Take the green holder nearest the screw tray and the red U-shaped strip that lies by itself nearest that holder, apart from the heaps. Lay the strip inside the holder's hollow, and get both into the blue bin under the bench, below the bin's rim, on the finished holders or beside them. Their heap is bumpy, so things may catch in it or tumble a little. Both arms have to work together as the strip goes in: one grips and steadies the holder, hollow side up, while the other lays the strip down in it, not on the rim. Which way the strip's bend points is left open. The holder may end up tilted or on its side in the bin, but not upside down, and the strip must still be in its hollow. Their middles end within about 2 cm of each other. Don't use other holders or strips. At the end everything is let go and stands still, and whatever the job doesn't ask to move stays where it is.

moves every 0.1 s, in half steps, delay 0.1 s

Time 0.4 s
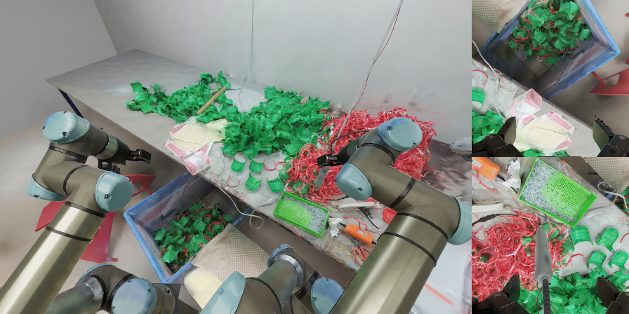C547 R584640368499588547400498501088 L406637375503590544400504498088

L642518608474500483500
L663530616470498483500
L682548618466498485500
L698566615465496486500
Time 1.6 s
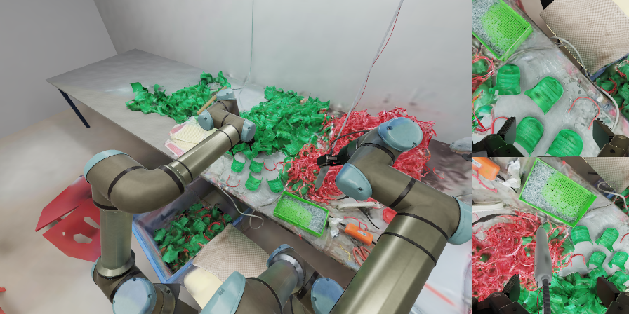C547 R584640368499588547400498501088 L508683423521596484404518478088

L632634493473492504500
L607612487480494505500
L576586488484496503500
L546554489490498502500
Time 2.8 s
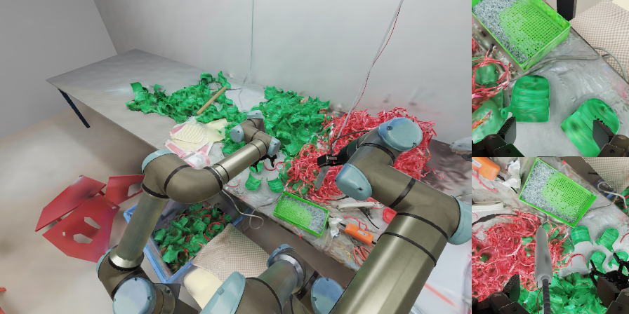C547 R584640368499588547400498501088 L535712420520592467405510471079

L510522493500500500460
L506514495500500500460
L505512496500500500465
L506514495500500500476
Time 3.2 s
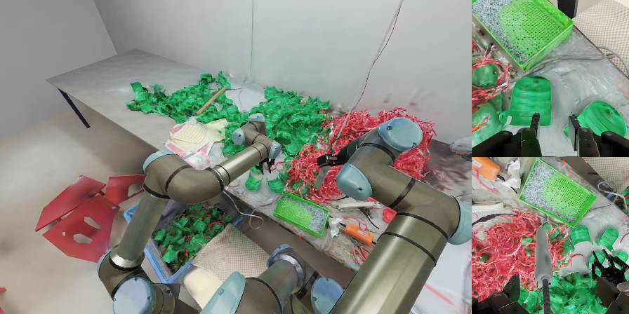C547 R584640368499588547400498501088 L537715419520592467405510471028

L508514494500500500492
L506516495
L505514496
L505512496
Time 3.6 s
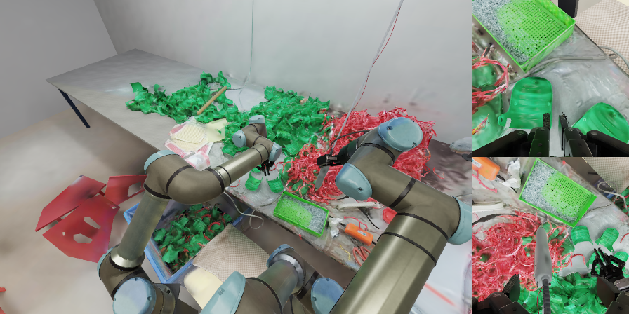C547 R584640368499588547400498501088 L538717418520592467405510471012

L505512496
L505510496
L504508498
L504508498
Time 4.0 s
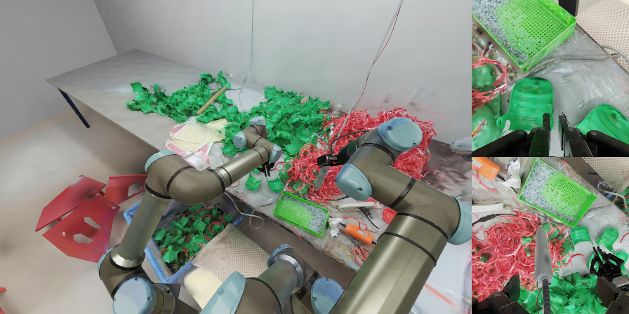C547 R584640368499588547400498501088 L538718418520592467405510471012

L504508498
L503508496
L503508496
L503508496
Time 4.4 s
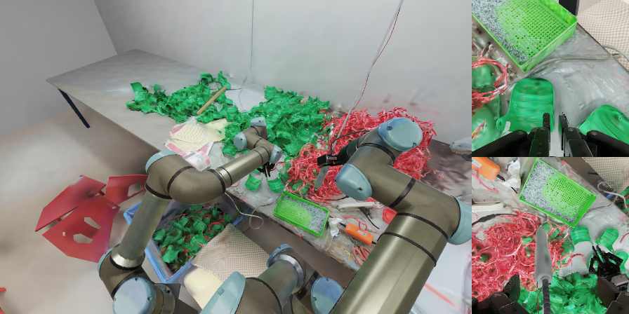C547 R584640368499588547400498501088 L539720417520592467405510471012

L504506498
L502506499
L502506499
L503508496
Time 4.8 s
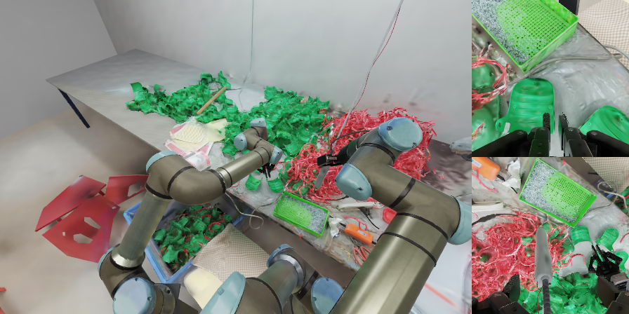C547 R584640368499588547400498501088 L539720417520592467405510471012

L503508496
L503508496
L504506498
L504508498
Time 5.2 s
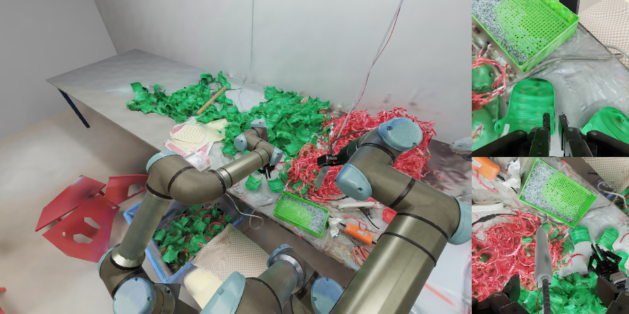C547 R584640368499588547400498501088 L540721417520592467405510471012

L502506499
L502504499
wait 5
L500504500
L500508500
L498510501
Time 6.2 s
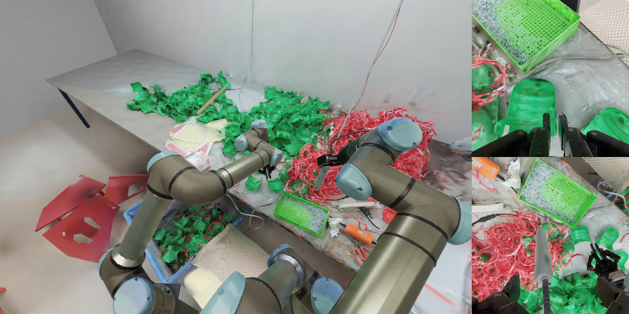C547 R584640368499588547400498501088 L540722416520592467405510471012

L498510501
L498510501
L500508500
L500506500
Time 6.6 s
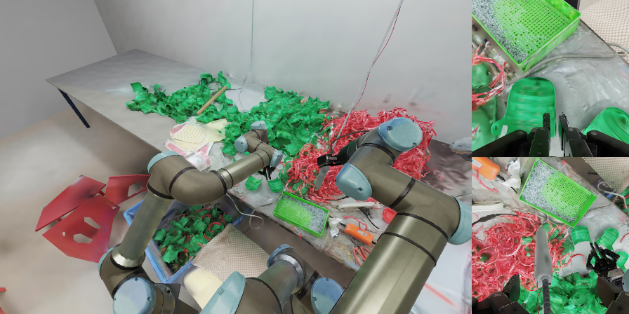C547 R584640368499588547400498501088 L540724416520592467405510471012

L498506501
L498506501
L498506501
L500506500
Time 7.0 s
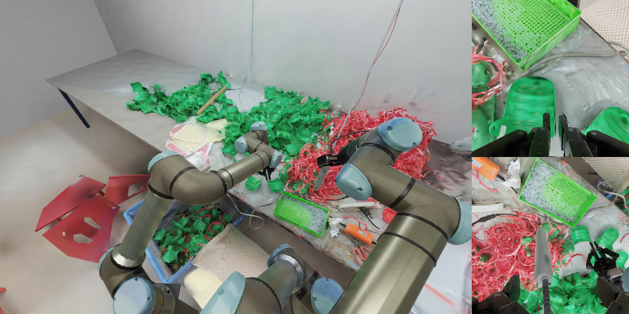C547 R584640368499588547400498501088 L540725416520592467405510471012

L498506501
L498506501
L498506501
L498506501
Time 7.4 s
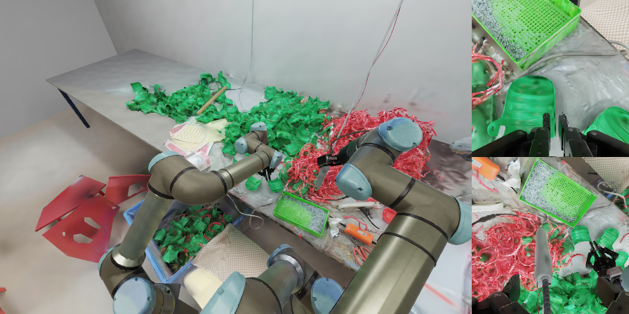C547 R584640368499588547400498501088 L540726416520592467405510471012

L498506501
L498506501
L498504501
hold
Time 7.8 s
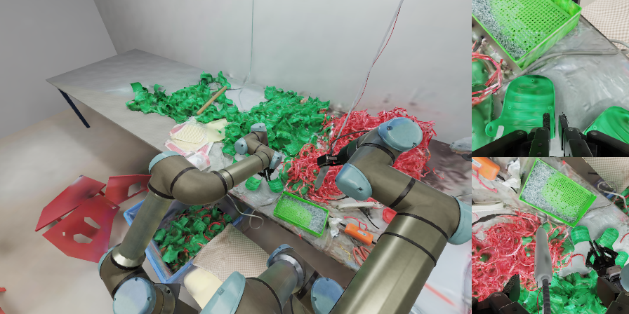C547 R584640368499588547400498501088 L540727416520592467405510471012

hold
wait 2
L500500500500500500488
L500500500500500500488
L500500500500500500488
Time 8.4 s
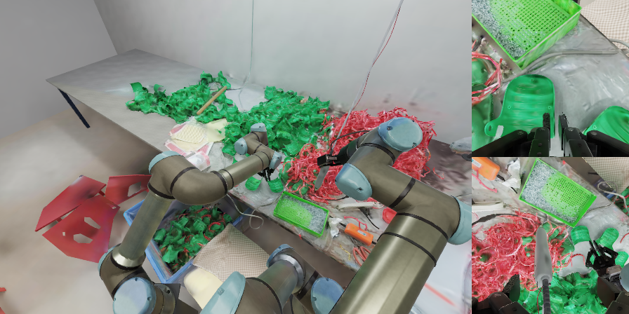C547 R584640368499588547400498501088 L540727416520592467405510471007

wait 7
L499488498
L496478495
L495466494
L496460495
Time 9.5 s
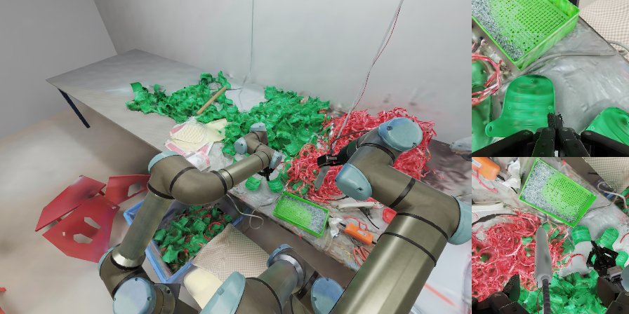C547 R584640368499588547400498501088 L539726416519592466405509471002

L495462494
L497464495
L496464497
L496464497
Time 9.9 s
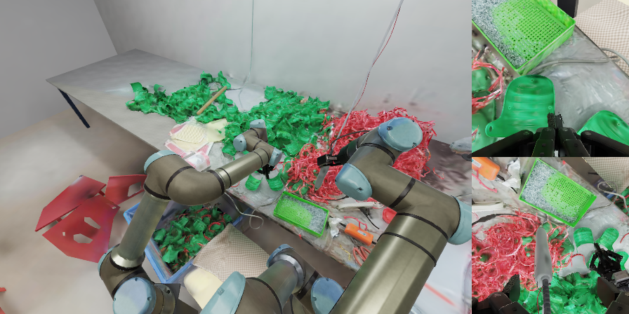C547 R584640368499588547400498501088 L538720415519592466405509471002

L497460499
L497458499
L496460500
L495458498
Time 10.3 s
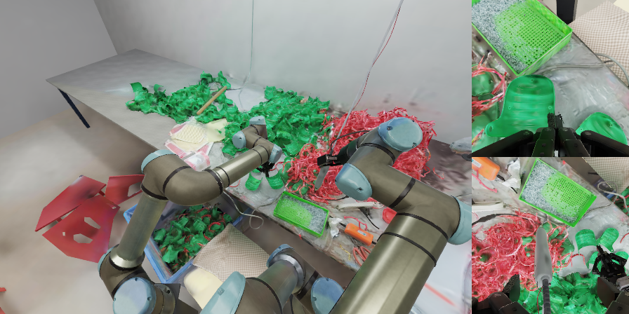C547 R584640368499588547400498501088 L537715414519592466405509471002

L495460498
L498472501
L501484502
L501492502
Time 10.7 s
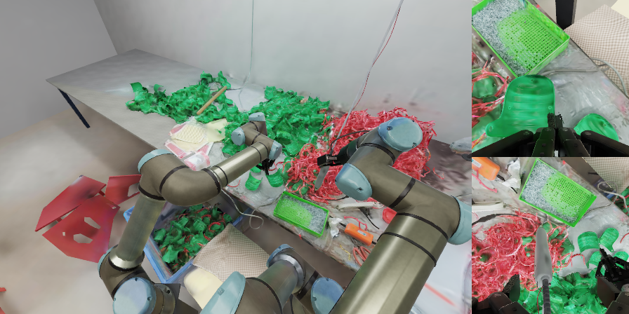C547 R584640368499588547400498501088 L537710414519592466405509471002

L500494500
L501494502
L503496501
L500498500
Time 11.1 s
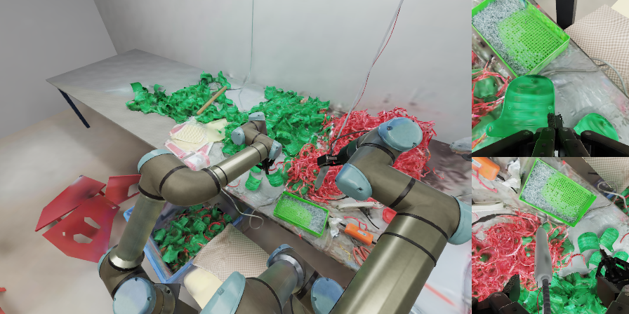C547 R584640368499588547400498501088 L537709414520592466405510471002

L500500500
hold
hold
hold
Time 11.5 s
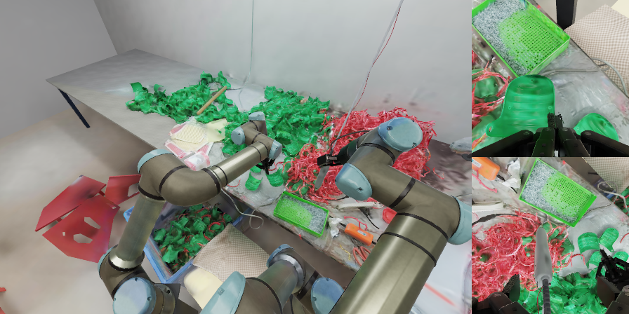C547 R584640368499588547400498501088 L537709414520592467405510471002

hold
L488498508500494500498
L456496523499476498498
L409494545498452496498
L365490557496432495498
L339488558493422494498
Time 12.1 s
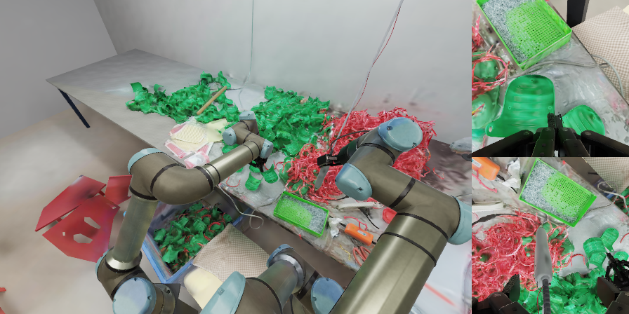C547 R584640368499588547400498501088 L526708419527592470412511453002

L329486545490418494498
L338488532491424491498
L365490517492438493498
L410494507495460494498
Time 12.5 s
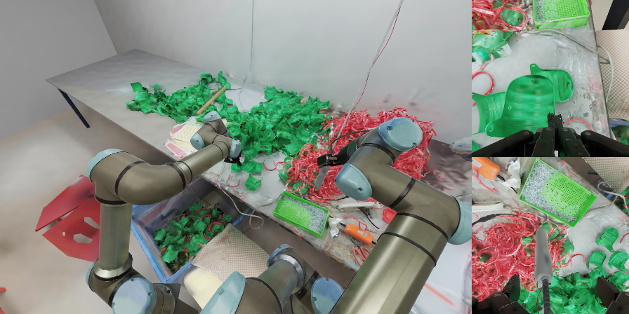C547 R584640368499588547400498501088 L497706427543589483445510417002

L461496501496482497498
L491498500
hold
hold
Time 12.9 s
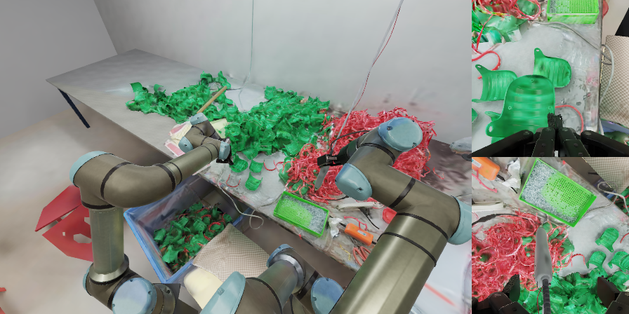C547 R584640368499588547400498501088 L489705428546588487456510411002

hold
R496502502
R487508506497502504500
R474518510494506505500
R460528514490510507500
R447536518488512508500
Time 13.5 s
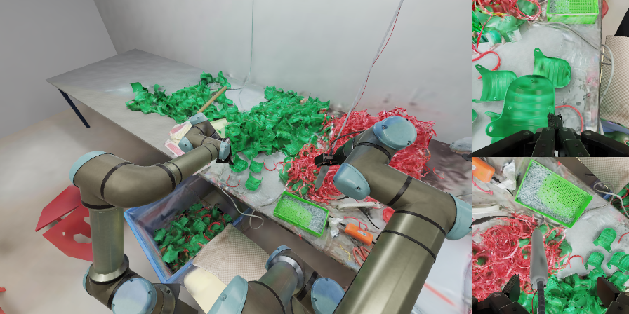C547 R581642369498589545400496504088 L489705428546588487456510411002

R435542522486514509500
R424546522484516508500
R416548520485518505500
R411550518486518504500
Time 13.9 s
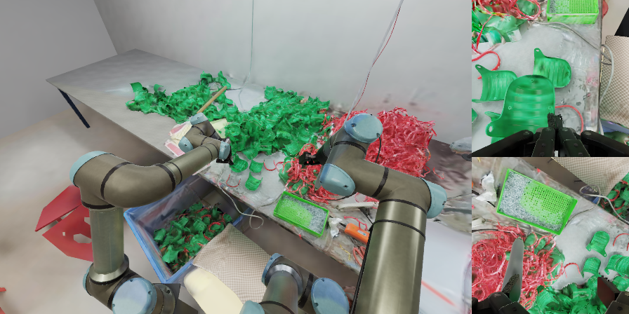C547 R569649373497593537401492513088 L489705428546588487456510411002

R409550514488518503500
R408546512489518501500
R413542508493516499500
R420538504495514498500
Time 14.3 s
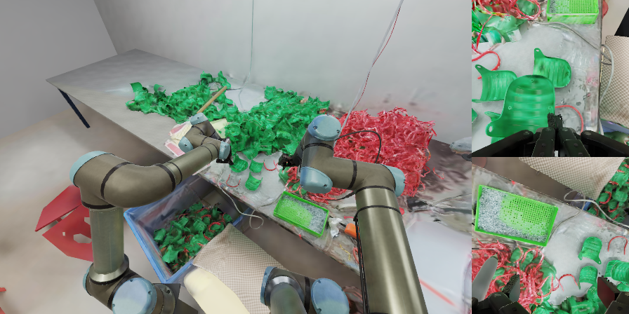C547 R553658375500595531404492525088 L489705428546588487456510411002

R434532500496512497500
R446524499496510497500
R466516498499506498500
R487508500
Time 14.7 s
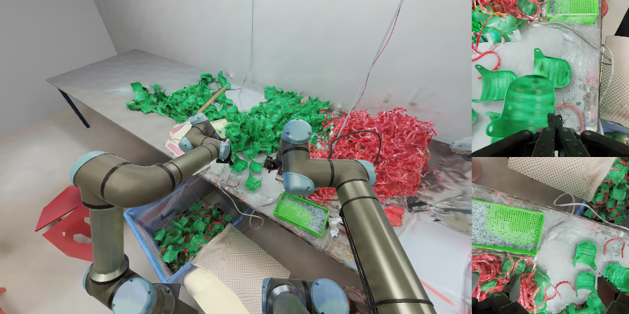C547 R541663375504596529406494532088 L489705428546588487456510411002

hold
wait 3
R501502506498504501500
R503506525496510502500
R505514553495522504500
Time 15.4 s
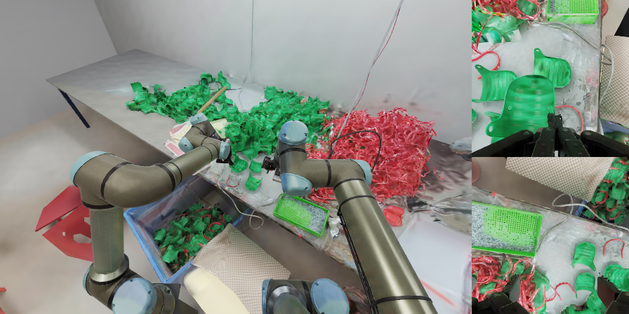C547 R540664376504596528406494534088 L489705428546588487456510411002

R508524582494532505500
R510538606493544508500
R512554625490550507500
R513572635490556507500
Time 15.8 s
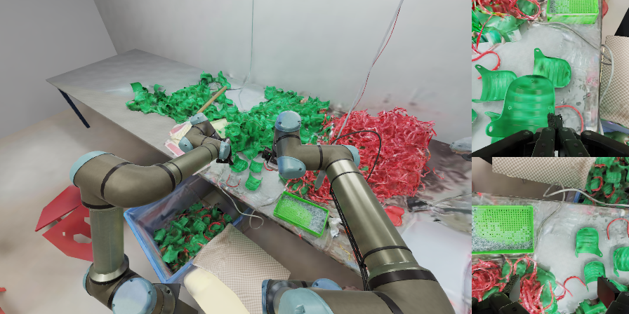C547 R542669391506597522416493554088 L489705428546588487456510411002

R513590644491558504500
R513608644491562504500
R512624638490562502500
R511634627492560502500
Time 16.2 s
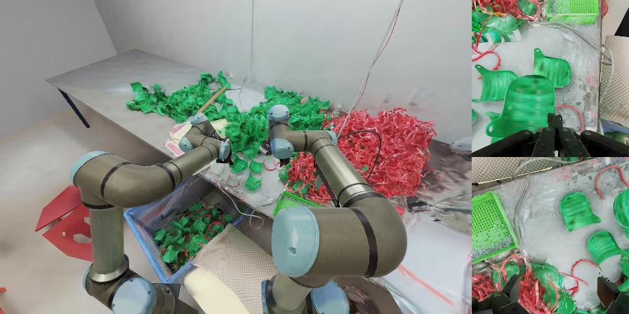C547 R544686417509599513442495581088 L489705428546588487456510411002

R509636613493554499500
R508630596495548498500
R506614574495540498500
R505592553497532499500
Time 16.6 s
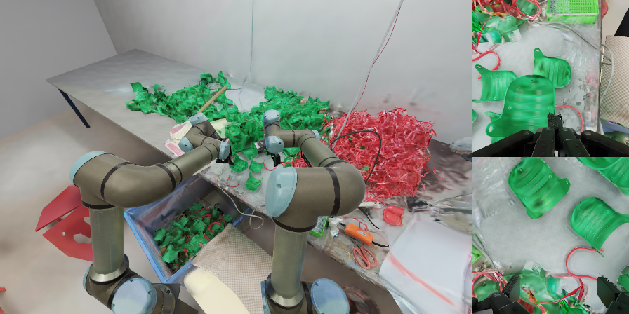C547 R546710436513599505472499596088 L489705428546588487456510411002

R502558532497520499500
R501526515500508500500
R500504504
R498500501
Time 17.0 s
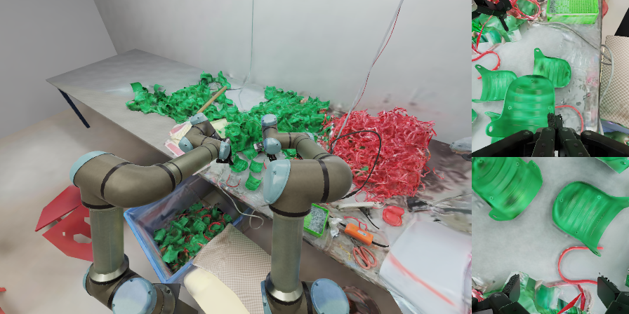C547 R547720442514599502483500599088 L489705428546588487456510411002

hold
hold
R502510504500500500460
R505520506500500500460
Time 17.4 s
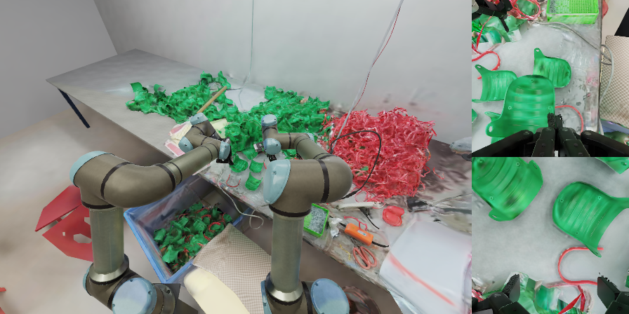C547 R547721442514599502483500599087 L489705428546588487456510411002

R508532507500500500460
R510530506500500500460
R507532506500498500461
R506530504500498500469
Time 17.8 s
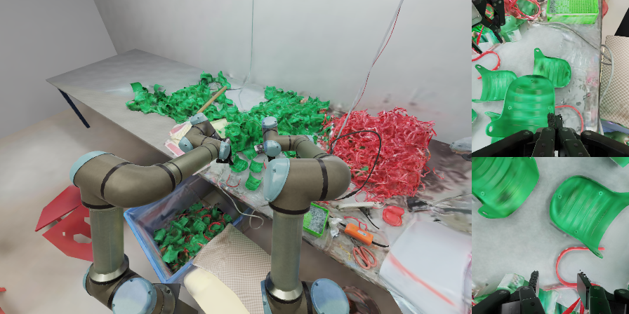C547 R548725443514599503483500599041 L489705428546588487456510411002

R506530504498498501482
R506526504
R506524504
R504518503
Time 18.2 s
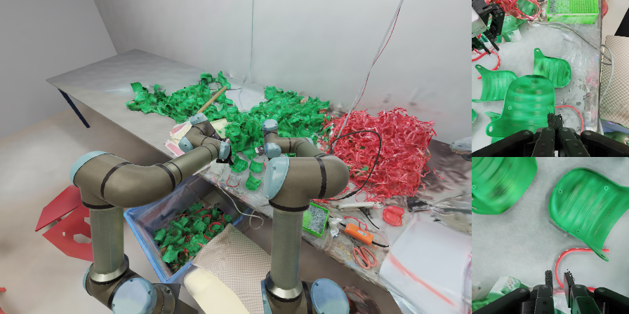C547 R549729444513599502482500598016 L489705428546588487456510411002

R504518500
R502518499
R504520498
R502518499
